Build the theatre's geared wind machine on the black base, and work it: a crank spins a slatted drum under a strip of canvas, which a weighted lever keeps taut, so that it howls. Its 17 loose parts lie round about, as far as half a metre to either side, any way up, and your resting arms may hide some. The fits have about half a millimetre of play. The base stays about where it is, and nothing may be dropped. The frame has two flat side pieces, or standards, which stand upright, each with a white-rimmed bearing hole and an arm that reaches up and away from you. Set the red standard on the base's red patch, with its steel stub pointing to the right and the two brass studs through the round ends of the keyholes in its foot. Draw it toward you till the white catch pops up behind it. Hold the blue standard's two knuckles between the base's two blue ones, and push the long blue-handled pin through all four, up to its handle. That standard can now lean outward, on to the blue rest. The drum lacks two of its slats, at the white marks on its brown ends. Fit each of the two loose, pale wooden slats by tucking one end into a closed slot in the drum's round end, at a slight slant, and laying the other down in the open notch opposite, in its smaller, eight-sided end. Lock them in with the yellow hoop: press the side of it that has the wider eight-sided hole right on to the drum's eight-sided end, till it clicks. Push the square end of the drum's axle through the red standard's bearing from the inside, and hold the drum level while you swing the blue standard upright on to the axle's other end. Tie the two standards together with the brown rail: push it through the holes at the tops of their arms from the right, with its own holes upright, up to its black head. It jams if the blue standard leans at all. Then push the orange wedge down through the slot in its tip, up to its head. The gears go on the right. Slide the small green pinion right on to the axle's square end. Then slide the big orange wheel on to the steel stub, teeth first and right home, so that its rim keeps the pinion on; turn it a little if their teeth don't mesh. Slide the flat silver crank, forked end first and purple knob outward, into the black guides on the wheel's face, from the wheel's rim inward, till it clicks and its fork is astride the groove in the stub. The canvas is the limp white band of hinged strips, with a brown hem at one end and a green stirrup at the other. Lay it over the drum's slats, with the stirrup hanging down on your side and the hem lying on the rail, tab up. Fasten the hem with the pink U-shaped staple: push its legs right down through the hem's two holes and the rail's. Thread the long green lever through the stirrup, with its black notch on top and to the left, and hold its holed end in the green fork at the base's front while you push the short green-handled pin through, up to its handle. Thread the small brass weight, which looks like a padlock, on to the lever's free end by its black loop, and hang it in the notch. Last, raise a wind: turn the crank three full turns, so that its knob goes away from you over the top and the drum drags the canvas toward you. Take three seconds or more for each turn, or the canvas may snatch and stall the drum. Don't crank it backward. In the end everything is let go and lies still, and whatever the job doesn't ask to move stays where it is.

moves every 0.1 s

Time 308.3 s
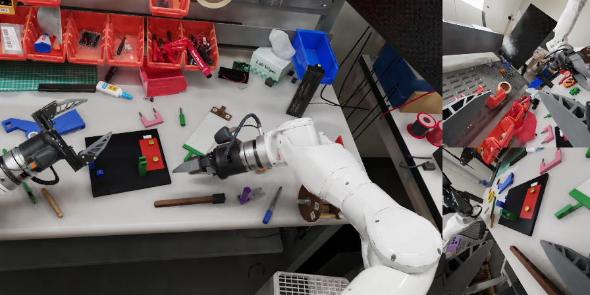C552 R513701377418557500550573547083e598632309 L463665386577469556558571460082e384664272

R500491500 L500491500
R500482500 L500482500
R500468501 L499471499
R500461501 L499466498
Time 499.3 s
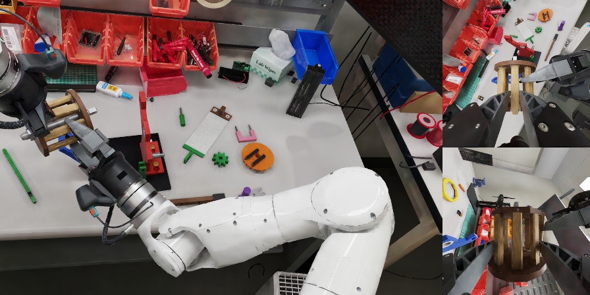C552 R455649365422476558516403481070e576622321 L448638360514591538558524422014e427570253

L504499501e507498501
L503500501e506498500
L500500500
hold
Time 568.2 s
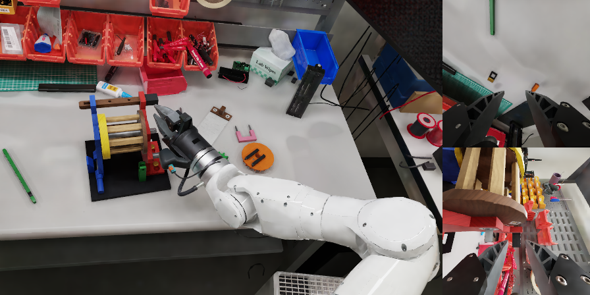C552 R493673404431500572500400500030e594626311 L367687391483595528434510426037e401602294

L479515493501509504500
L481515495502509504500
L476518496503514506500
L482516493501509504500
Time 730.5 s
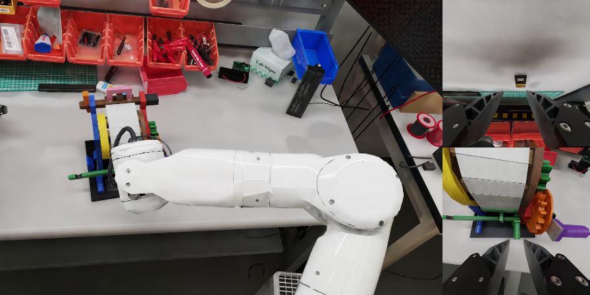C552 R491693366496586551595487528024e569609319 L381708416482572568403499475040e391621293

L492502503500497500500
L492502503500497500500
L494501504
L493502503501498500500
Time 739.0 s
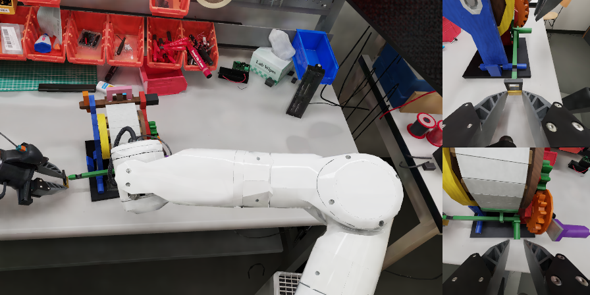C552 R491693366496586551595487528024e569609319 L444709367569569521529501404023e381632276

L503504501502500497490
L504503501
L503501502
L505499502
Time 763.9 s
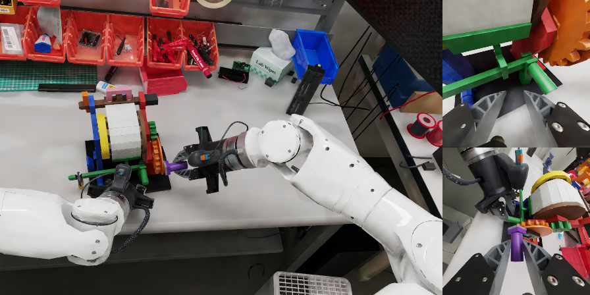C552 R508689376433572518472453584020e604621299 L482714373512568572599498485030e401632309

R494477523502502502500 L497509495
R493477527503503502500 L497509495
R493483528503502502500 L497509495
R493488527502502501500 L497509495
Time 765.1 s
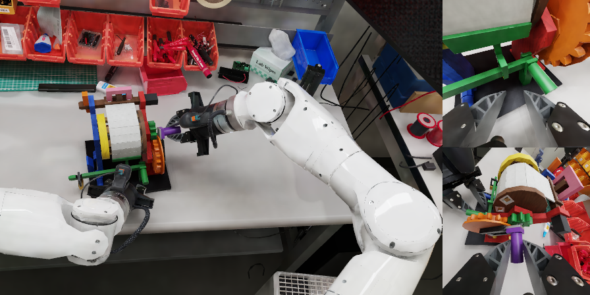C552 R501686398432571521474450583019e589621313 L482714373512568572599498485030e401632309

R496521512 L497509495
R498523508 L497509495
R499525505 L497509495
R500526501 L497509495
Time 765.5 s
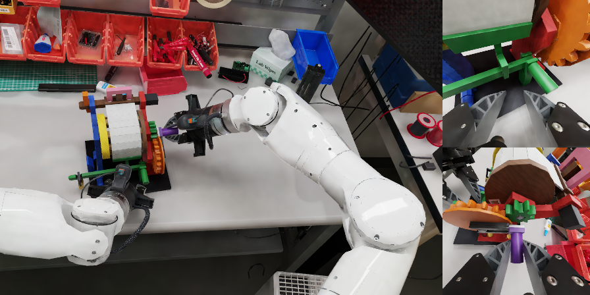C552 R500692402432570522475450583019e587624316 L482714373512568572599498485030e401632309

R501528499 L497509495
R502528494 L497509495
R503528491 L497509495
R504527487 L497509495
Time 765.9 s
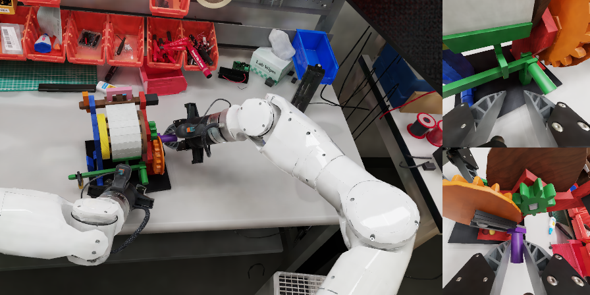C552 R500699401432570523476449582019e587626316 L482714373512568572599498485030e401632309

R505526484 L497509495
R506523480 L497509495
R506522477 L497509495
R505514478 L497509495
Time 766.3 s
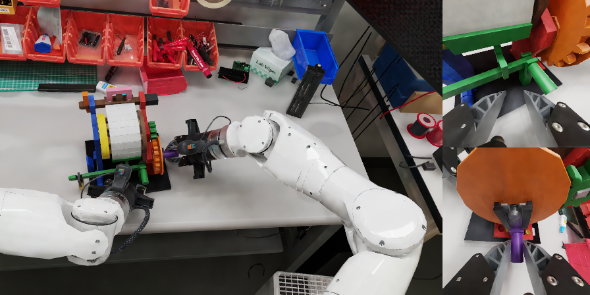C552 R503707395433571522475450583019e591628314 L482714373512568572599498485030e401632309

R505509480 L497509495
R505506479 L497509495
R506502481 L497509495
R506499481 L497509495
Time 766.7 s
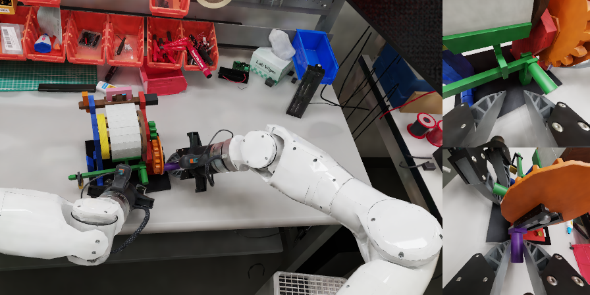C552 R505709387433571521474451583019e596628309 L482714373512568572599498485030e401632309

R506496482 L497509495
R506493482 L497509495
R506491483 L497509495
R506488485 L497509495
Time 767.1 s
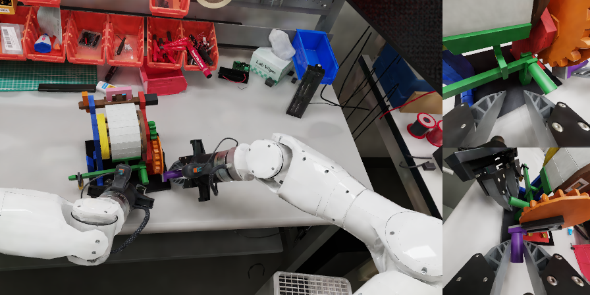C552 R507706380433571521474451583019e601627304 L482714373512568572599498485030e401632309

R506486486 L497509495
R505484489 L497509495
R504482490 L497509495
R503481493 L497509495
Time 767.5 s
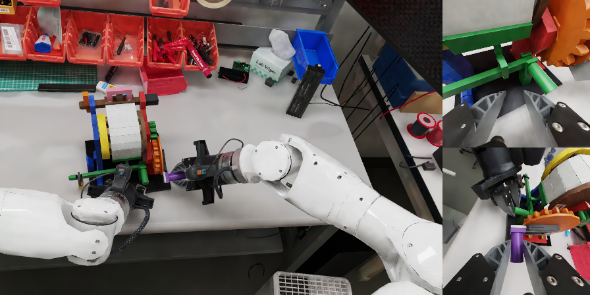C552 R508700375433571521474451583019e605625300 L482714373512568572599498485030e401632309

R502480496 L497509495
R501478499 L497509495
R501478502 L497509495
R500477506 L497509495
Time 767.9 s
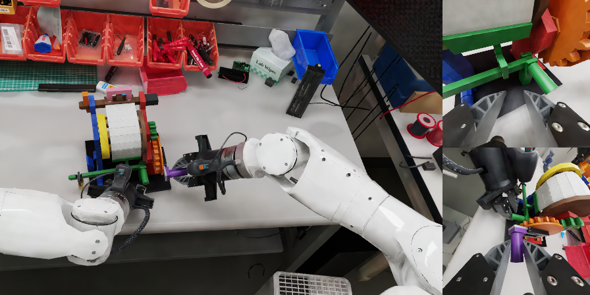C552 R508693374433571520474452583019e605623298 L482714373512568572599498485030e401632309

R499477509 L497509495
R498477513 L497509495
R497477517 L497509495
R496477521502501502500 L497509495
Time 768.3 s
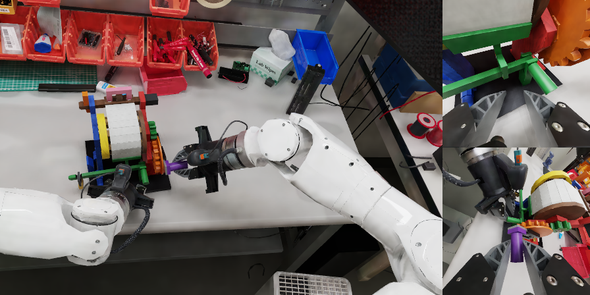C552 R508688376433572518472454584019e603620300 L482714373512568572599498485030e401632309

R494477525503502502500 L497509495
R494481527503502502500 L497509495
R493484528503502502500 L497509495
R494491526 L497509495
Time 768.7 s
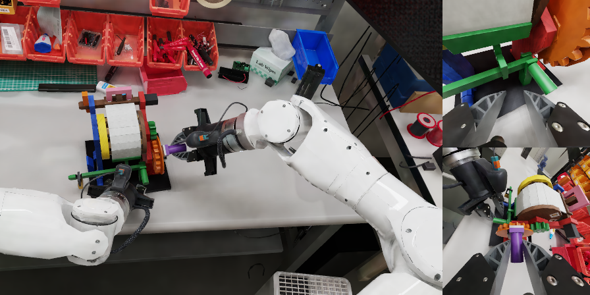C552 R505682384432571520473451583019e600619303 L482714373512568572599498485030e401632309

R495496521 L497509495
R496499517 L497509495
R498500512 L497509495
R498501510 L497509495
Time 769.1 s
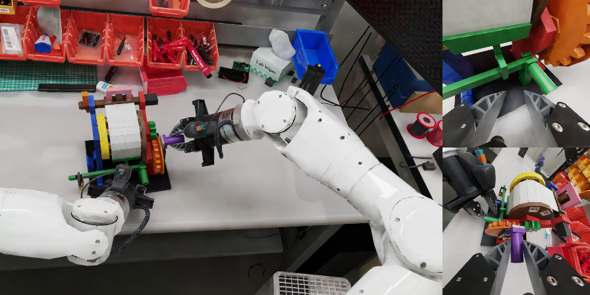C552 R504681388432571520474451583019e596618307 L482714373512568572599498485030e401632309

R498502510 L497509495
R498502510 L497509495
R499502509 L497509495
R499503508 L497509495
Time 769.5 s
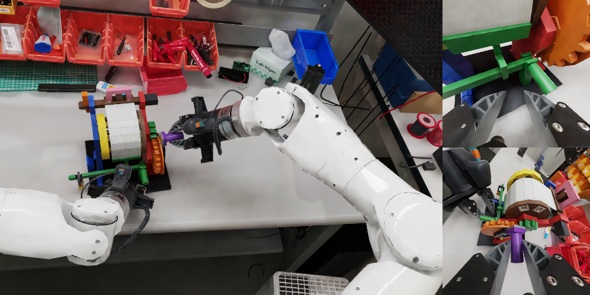C552 R503682391432571520473451583019e595619308 L482714373512568572599498485030e401632309

R498505509 L497509495
R499504507 L497509495
R500503504 L497509495
R501503502 L497509495
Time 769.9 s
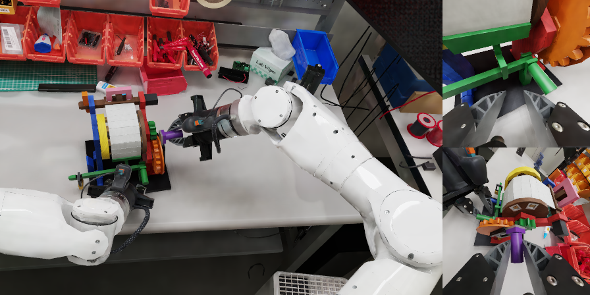C552 R503682392432570521474450583019e594619309 L482714373512568572599498485030e401632309

R500503502 L497509495
R500503502 L497509495
R501502502 L497509495
R501502502 L497509495
R500503502 L497509495
R501503502500501500516 L497506495
R501503502500501500516 L497503495
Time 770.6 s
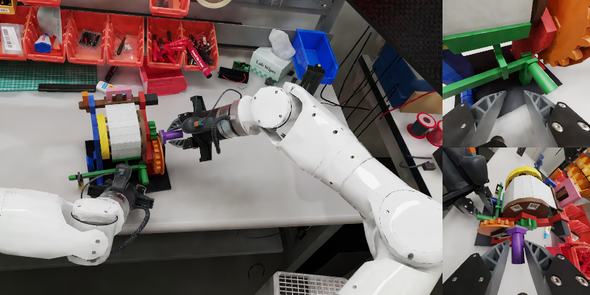C552 R503683392432571521474451583028e594619309 L482714373512568572599498485030e401632309

R501501503500501500510 L497500495
R501499504 L497497496
R501499503 L498498498
R501499502 L499498500
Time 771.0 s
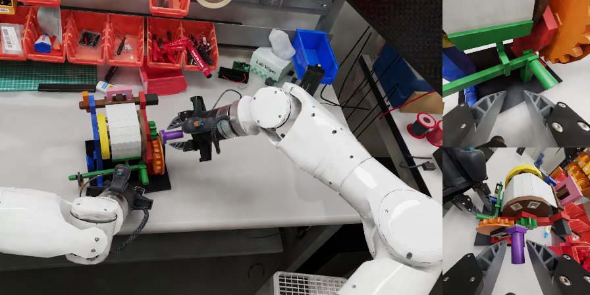C552 R503683392432571521474451583034e594619309 L481714372512570570599498485030e401632308

hold
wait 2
R503495499 L499496497
R507492498 L499493493
R512486496 L499489489
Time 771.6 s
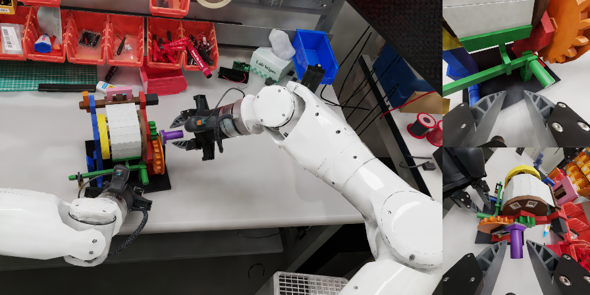C552 R505681392433571521474451583034e595619308 L481712370511570570599499486030e400631307

R515483495 L499486488
R516481495 L499485487
R516481495 L498486487
R513484495 L499488489
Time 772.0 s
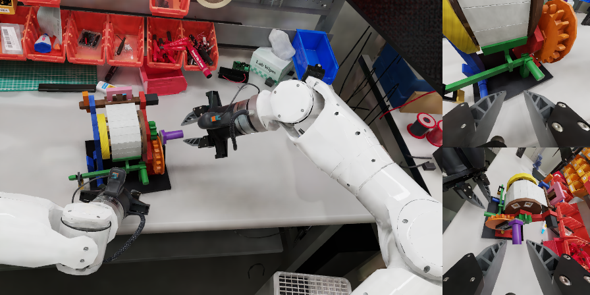C552 R511675391433571521474451583034e598617305 L480707365511570570599499486030e398629305

R510487496 L499490491
R505493497 L500494495
R501496499 L500498498
hold
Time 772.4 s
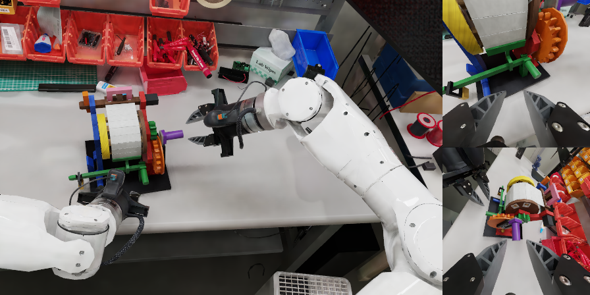C552 R513673390433571521475451583034e599617303 L480705363511570570599498485030e397628304

hold
hold
hold
hold
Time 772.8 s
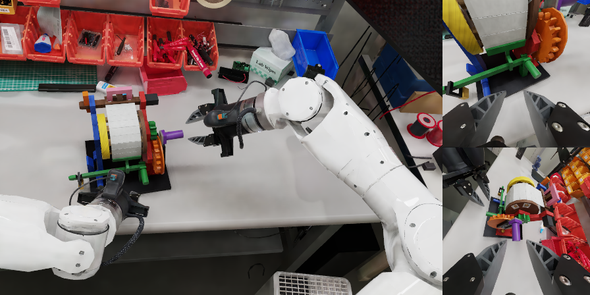C552 R513672390432571521475451583034e599617303 L480705363511570570599498485030e397628304

hold
hold
hold
hold
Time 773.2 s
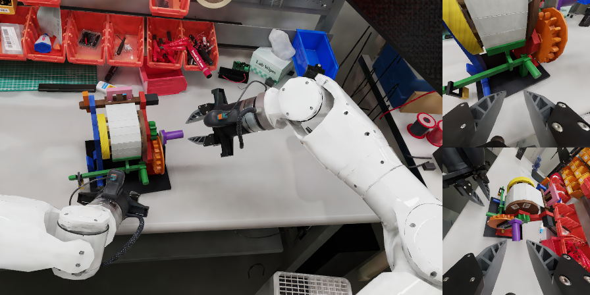C552 R513672390432571521474451583034e599617303 L480705363511570570599498486030e397628304

hold
hold
hold
hold
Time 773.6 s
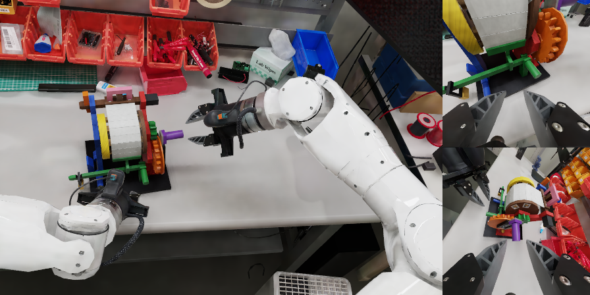C552 R513672390432571521474451583034e599617303 L480705363511570570599498486030e397628304

done
